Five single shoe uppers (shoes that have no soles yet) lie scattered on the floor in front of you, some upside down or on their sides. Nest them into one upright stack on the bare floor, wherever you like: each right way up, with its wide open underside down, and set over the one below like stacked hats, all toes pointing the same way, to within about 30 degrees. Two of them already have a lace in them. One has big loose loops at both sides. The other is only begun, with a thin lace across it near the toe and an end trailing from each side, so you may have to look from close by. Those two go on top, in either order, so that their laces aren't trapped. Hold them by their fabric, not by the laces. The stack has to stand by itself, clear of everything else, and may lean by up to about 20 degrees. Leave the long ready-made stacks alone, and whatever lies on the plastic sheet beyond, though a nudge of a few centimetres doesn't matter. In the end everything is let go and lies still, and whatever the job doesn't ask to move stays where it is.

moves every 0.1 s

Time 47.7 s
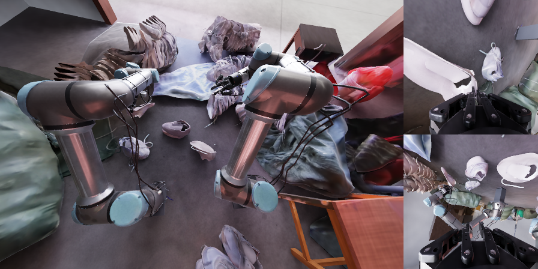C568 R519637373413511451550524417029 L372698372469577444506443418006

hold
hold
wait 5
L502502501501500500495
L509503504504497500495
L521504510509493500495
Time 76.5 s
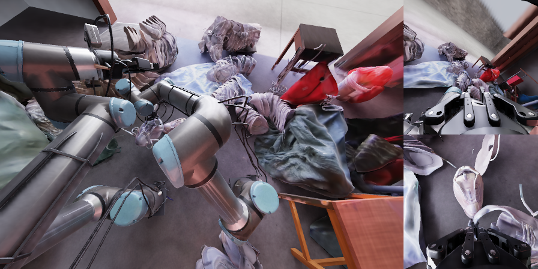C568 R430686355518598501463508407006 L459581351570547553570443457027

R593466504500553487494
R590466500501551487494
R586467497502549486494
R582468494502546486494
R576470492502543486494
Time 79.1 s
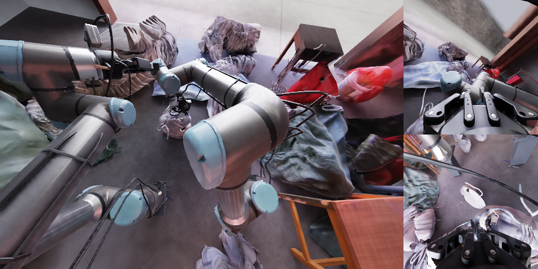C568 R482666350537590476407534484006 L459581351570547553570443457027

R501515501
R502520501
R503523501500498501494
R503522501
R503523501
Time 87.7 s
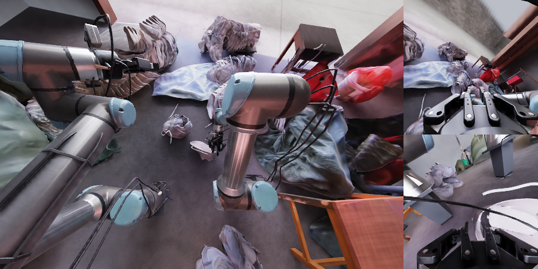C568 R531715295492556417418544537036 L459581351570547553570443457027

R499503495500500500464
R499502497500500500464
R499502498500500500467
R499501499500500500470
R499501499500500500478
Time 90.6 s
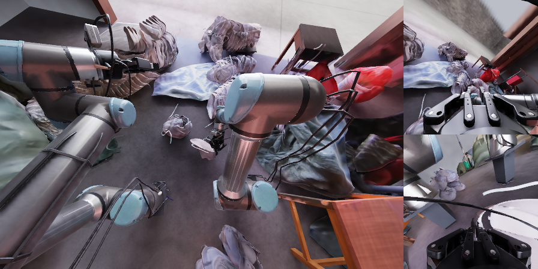C568 R531704293491553416417542536006 L459581351570547553570443457027

R501466477481503523494
R500455475477505530494
R499443475474508536494
R498432478473511541494
R497421484473515546494
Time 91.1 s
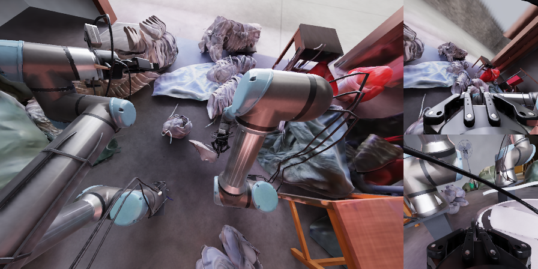C568 R531690286473527408408522533006 L459581351570547553570443457027

R497413492474520549494
R498407502475525550494
R500404512477529550494
R503404522480532548494
R507407531482534545494
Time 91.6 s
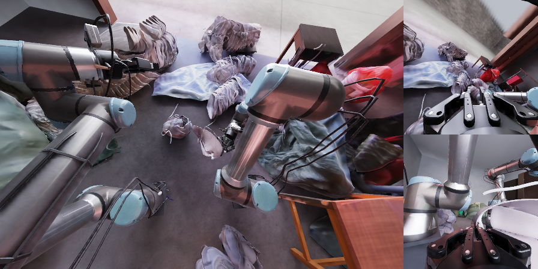C568 R530662286448483416417486555006 L459581351570547553570443457027

R510414537485534541494
R513423539487533536494
R514434539489531530494
R514447534491526524494
R511462527494520517494
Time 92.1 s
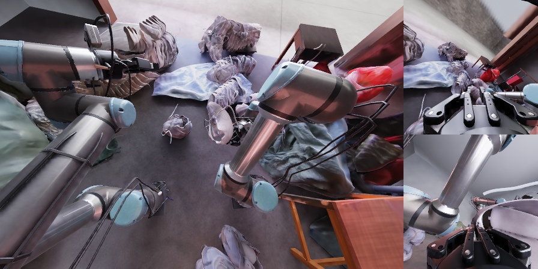C568 R534640297436452440448470580006 L459581351570547553570443457027

R508476518496513511494
R505487511498507506494
R503494506499504503494
R501498503
hold
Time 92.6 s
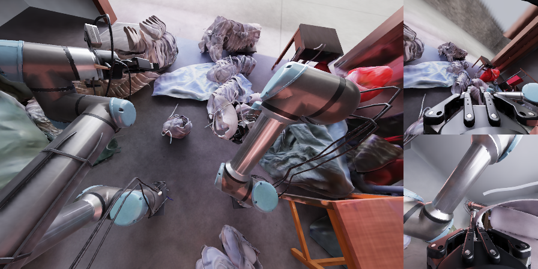C568 R536635300435446447457468585006 L459581351570547553570443457027

hold
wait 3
L506503499500501500500
L525511494499506501500
L552523485498513503500
L582537471497521505500
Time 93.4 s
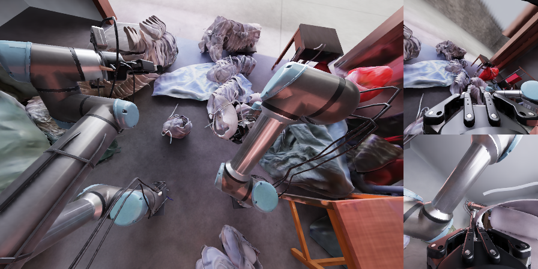C568 R536635300435446447458468585006 L464584350572548550569443454027

L607549455496528506500
L590542460497524505500
L601549445497528506500
L606554430497532507500
L585544441498526506500
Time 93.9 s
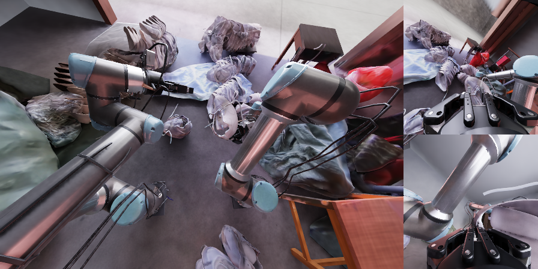C568 R536635300435446447458468585006 L494597336580554526557445439027

L589549427498529507500
L585550418499530508500
L565540433499524506500
L561540428500524506500
L551535433500522505500
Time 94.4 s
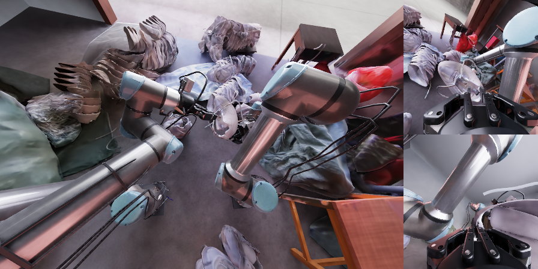C568 R536635300435446447458468585006 L517611315580560503542448425027

L541529443500518505500
L528521459500513503500
L516513475500508502500
L508508486500504501500
L504504493
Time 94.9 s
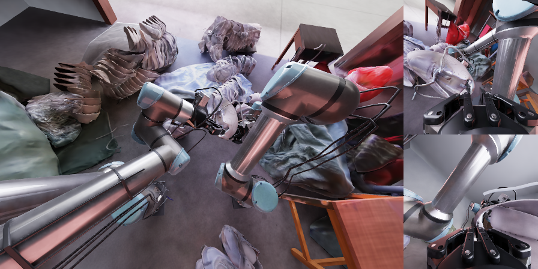C568 R536635300435446447458468585006 L525617303578562493533449421027

L502502497
L501501499
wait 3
L504504501498500501500
L508507502497500501500
L513510503495500501500
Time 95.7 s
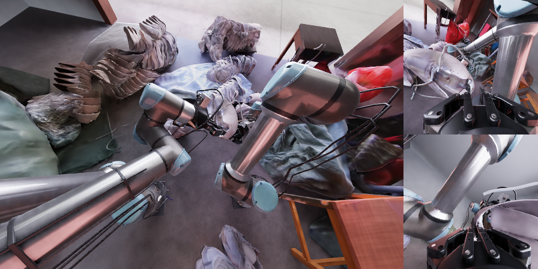C568 R536635300435446447458468585006 L526618302578563492533449421027

L516511503494500501500
L517512502496500501500
L517512501
L514509500
L513509500
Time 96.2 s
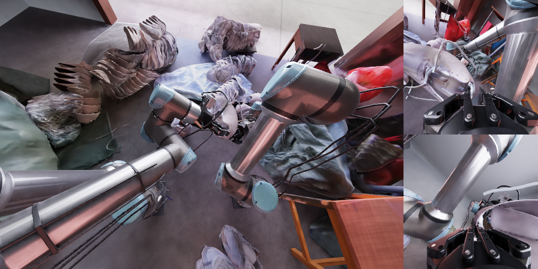C568 R536635300435446447458468585006 L531622303577563489534446423027

L512508499
L511508499
L509506499500500499494
L507505499500500499494
L505504499500500500473
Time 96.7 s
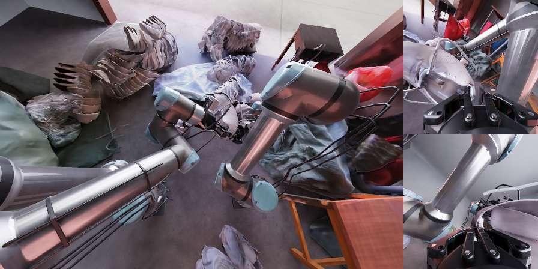C568 R536635300435446447458468585006 L534624303577563489533446423026

L503502500500500500473
L502501500500500500475
L501501500500500500479
L501500500499500500485
L501499499499500500490
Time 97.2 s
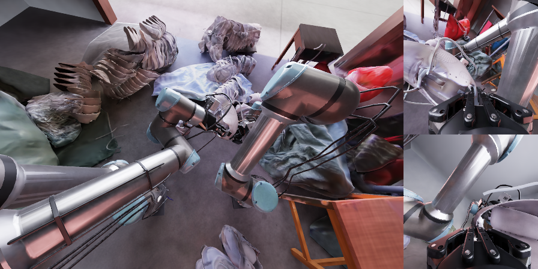C568 R536635300435446447457468585006 L535624303577563489534446423011

R500500501500500500530 L501500499499500500490
R500500501500500500530 L500500500500500500490
R500500501500500500530 L500500500
R500500501500500500530 L500500500
R502502502500500500524 L498498499
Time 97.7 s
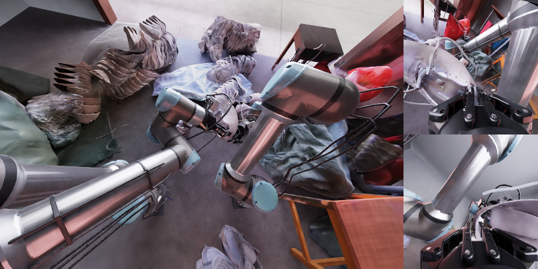C568 R536635300435446447457468585031 L535625302577563489534446423010

R504504503500500500510 L497497497
R505505504 L495495496
R506505504 L494495495
R506505504 L494495496
R505505504 L494495496
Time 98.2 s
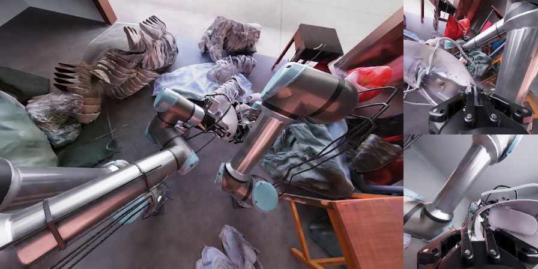C568 R537636301435446447457468585035 L534624301577563489534446423010

R505505504 L495495496
R505504503 L495495497
R504504503 L495496497
R504504503 L496496497
R503503502 L496497498
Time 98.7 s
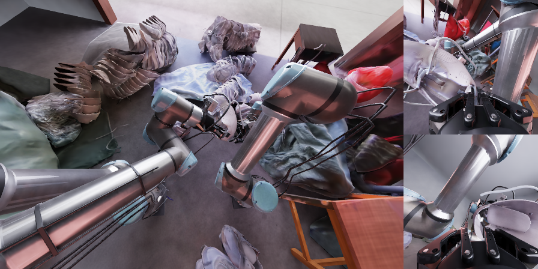C568 R538637302435446447457468585035 L532622300577563489534446423010

R503503502 L497497498
R503503502 L497497498
R503503502 L497497498
R503503502 L497497498
R503503502 L496497498
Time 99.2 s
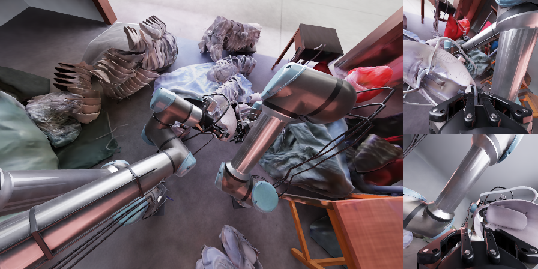C568 R539638303435446447457468585035 L532622300577563489534446423010

R504503502 L496497498
R504503502 L496497498
R504503502 L496497498
R503503502 L497497498
R503503502 L497497498
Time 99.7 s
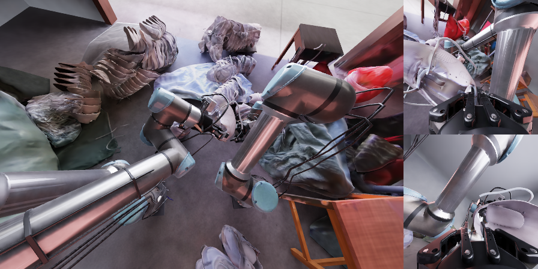C568 R540638304435446447457468585035 L531621299577563489534446423010

R502502501 L498498499
R502502501 L498499499
hold
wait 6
L498504508497497501492
L491516527490488505492
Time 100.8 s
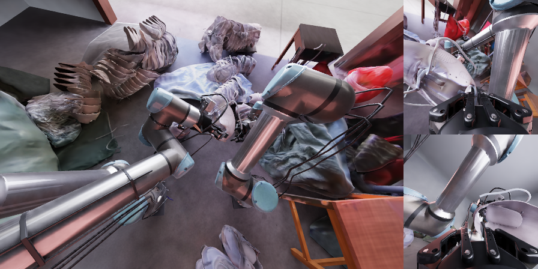C568 R540639304435446447457468585035 L530621299577563489534446423009

L478534555480475510492
L460554585468461516492
L438573608458448520492
L445562590465456516492
L428572595460450517492
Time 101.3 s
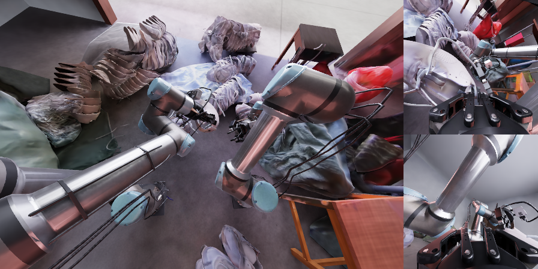C568 R540639304435446447457468585035 L520634320570571496563436457009

L444553567471463512492
L429563572467457513492
L419568570465454512492
L433556555472463510492
L432555549473464509492
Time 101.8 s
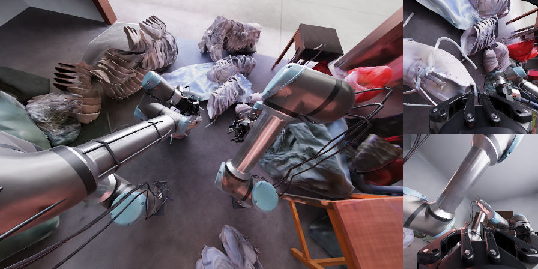C568 R540639304435446447457468585035 L499653343560580499579440512009

L444543536478471507492
L460531525485480505492
L475520515490487503492
L486511508495493502492
L494506504497496501492
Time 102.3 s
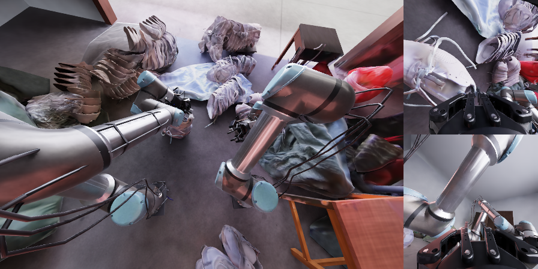C568 R540639304435446447457468585035 L486663351556583498576449540009

L497503502
L499502502
hold
hold
hold
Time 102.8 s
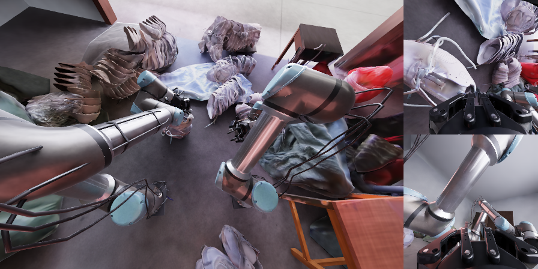C568 R540639304435446447458468585035 L485664352556583498576450543009

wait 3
L500505501499501500492
L499511502498501500492
L499511503
L499515502
L499518501
L500519501
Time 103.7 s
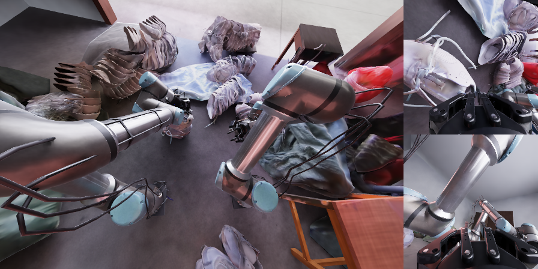C568 R540639304435446447458468585035 L485668353555583496576451543009

L500521500
L500522500
L500521499
L500522499
L500522498
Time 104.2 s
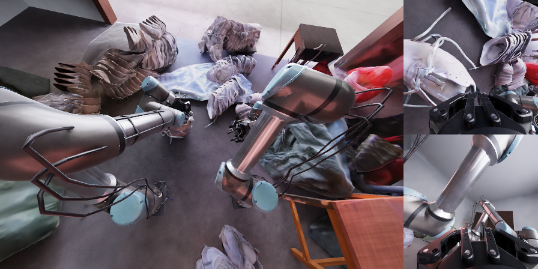C568 R540639304435446447458468585035 L485674353555583496576451543009

L501522498
L501522497
L501517497499500500516
L501511498499500500516
L500507498499500500516
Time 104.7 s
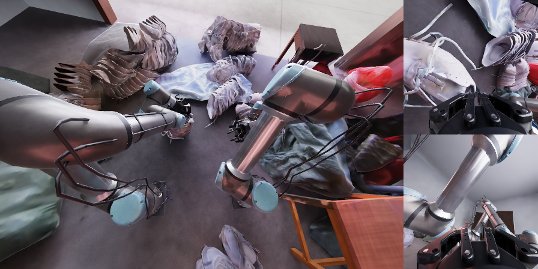C568 R540639304435446447458468585035 L486679352555583496576451543009

L500503499500500500516
L497497499500500500515
L493491499
L490486500
L488482500
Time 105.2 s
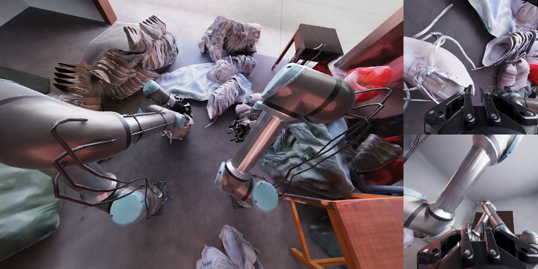C568 R540639304435446447458468585035 L484679352555583496576452543025

L488480501500500500512
L488479502500500500512
L488479502500500500512
L488480501500500500512
R500500500500500500540 L490478501500500500540
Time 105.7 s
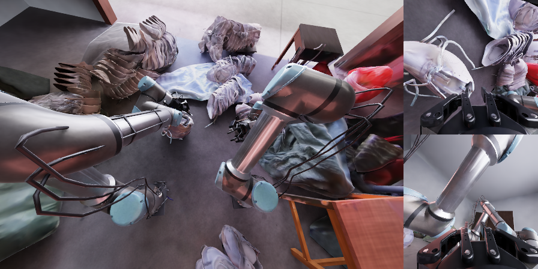C568 R540639304435446447458468585035 L481673352555583495576452543037

R500500500500500500540 L493477501501500500540
R500500500500500500540 L496475501501500500540
R500500500500500500540 L498475501501500500540
R500500500500500500540 L499480501500500500540
R500500500500500500529 L499481500500500500530
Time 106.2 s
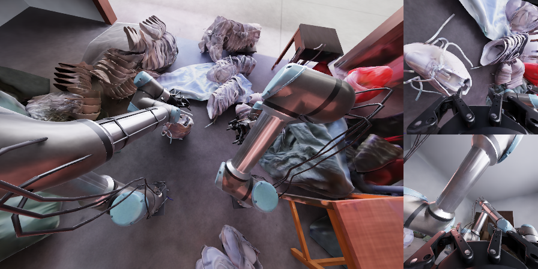C568 R540639304435446447458468585074 L480667352555583496576452543074

R500500500500500500515 L499482500500500500516
R500500500500500500512 L500482500500500500511
R500500500500500500507 L500482500500500500508
L500483501
L500484501
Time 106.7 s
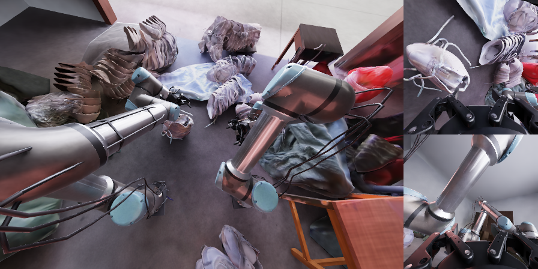C568 R540639304435446447458468585087 L480662352555583495576452543088

L500487501
L500488500
L500489500
L500489500
L500489500
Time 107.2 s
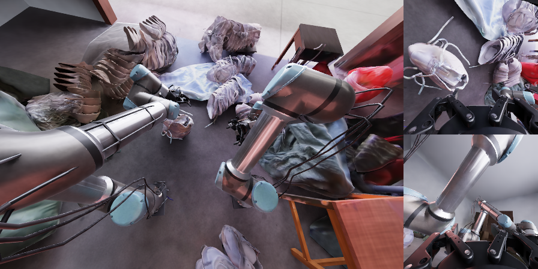C568 R540639304435446447458468585087 L480659352555583495576452543088

L500490500
L500491500
L500492500
L500492501
L500493501
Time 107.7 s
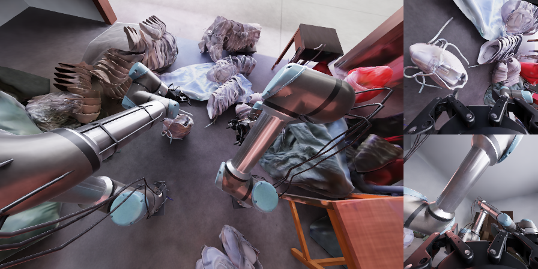C568 R540639304435446447458468585087 L480657352555583495576452543088

L500493501
L500493500
L500494500
L500494500
L500494500
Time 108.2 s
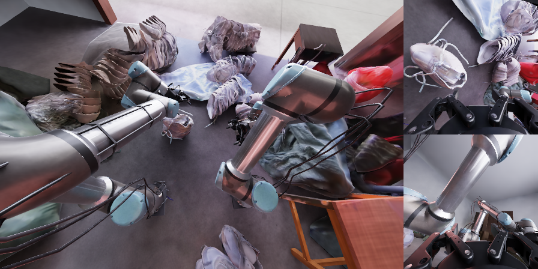C568 R540639304435446447458468585087 L480655352555583495576452543088

L500494500
L500494500
L500494500
L500494500
L500494500
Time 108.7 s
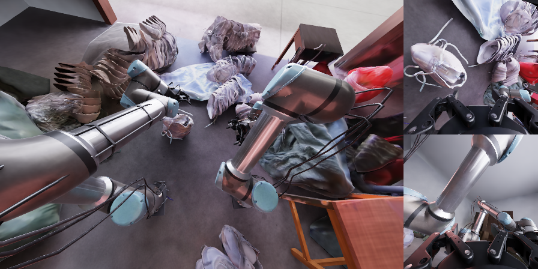C568 R540639304435446447458468585087 L480654352555583495576452543088

L500495500
L500496501
L500497501
L500498501
hold
hold
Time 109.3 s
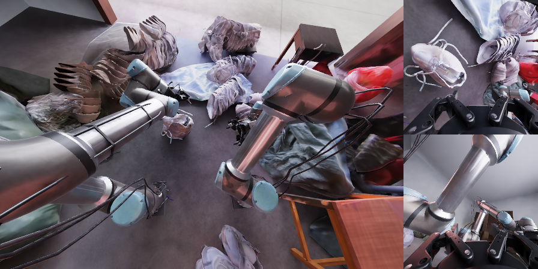C568 R540639304435446447458468585087 L480653352555583495576452543088

hold
hold
hold
hold
hold
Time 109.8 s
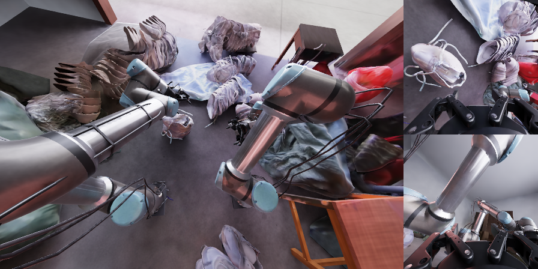C568 R540639304435446447458468585087 L480653353555583495576452543088

hold
hold
hold
hold
hold
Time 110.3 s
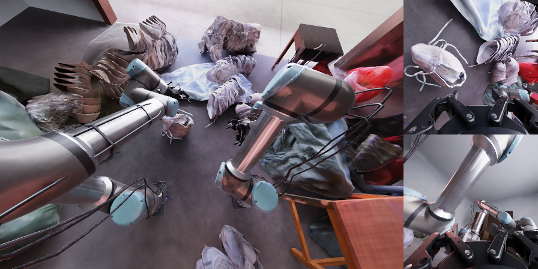C568 R540639304435446447458468585087 L480653353555583495576452543088

done
